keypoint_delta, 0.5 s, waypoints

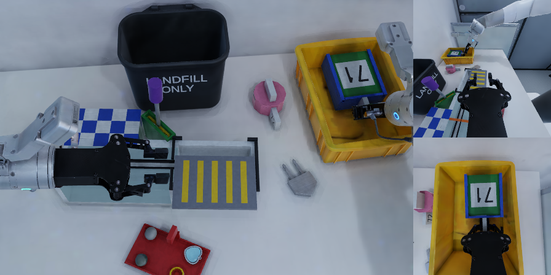R 304 715 485, -9 84 53, 99 1 16, 10. L -69 552 282, 98 19 10, 11 -2 -99, 31. Camera 744, 0 86 51, 100 0 0

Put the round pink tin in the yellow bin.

R503500500490501497517500500 L500500500501500495500500504
